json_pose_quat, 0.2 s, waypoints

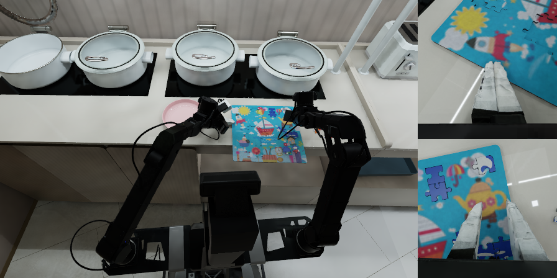R 475 -369 47, 64 -20 -74, -31 -95 0, 32. L 489 -102 15, 36 -79 -50, -91 -41 -1, 0. Camera -113 44 809, 54 -4 -84, -6 -100 0
{"right": {"position": [0.475, -0.369, 0.047], "rotation": [0.053, 0.923, -0.145, 0.353], "gripper": 0.032}, "left": {"position": [0.489, -0.102, 0.015], "rotation": [0.269, 0.726, -0.473, 0.421], "gripper": 0.000}}

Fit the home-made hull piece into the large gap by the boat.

{"right": {"position": [0.441, -0.426, 0.050], "rotation": [0.078, 0.910, -0.212, 0.348], "gripper": 0.033}}
